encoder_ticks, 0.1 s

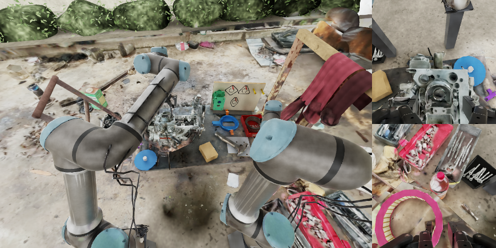R joints 58 -80 120 -125 -104 -71, 421 -487 73, -20 -16 -97, -64 77 0, 27. L joints 62 -62 57 -64 -100 -18, 561 101 293, -39 3 -92, 15 99 -4, 68. Camera -43 26 924, 63 -4 -77, -8 -100 -2
2709,1139,3409,627,863,1240,27,2750,1346,2702,1314,913,1848,68

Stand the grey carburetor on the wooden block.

2709,1139,3409,627,863,1240,27,2748,1337,2726,1298,914,1848,68
